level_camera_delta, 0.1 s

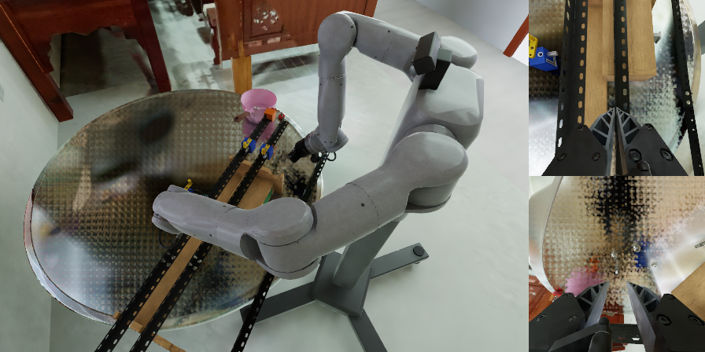R 99 894 819, -51 79 35, -57 0 -82, 26. L -173 833 437, 13 95 28, 90 0 -43, 2. Camera 940, 0 78 62, 100 0 0

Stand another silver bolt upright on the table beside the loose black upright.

R499511501500500500501 L500500500500500500498
